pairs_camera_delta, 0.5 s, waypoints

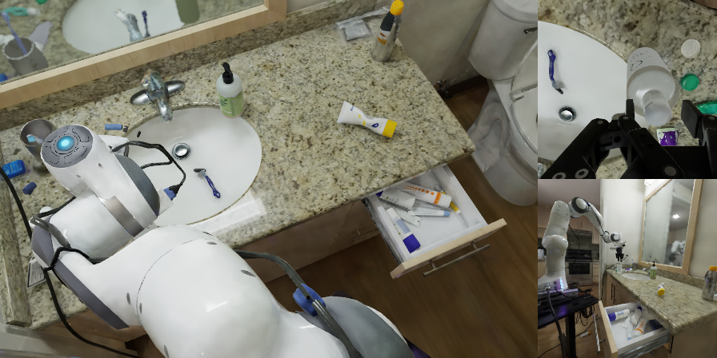R -299 68 883, -8 33 94, -76 59 -27, 52. Camera 979, 0 -42 -91

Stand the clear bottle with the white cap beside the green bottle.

position x=+1 y=-1 z=+2 rotation rx=+1.0 ry=-1.6 rz=-0.3 grip=-52
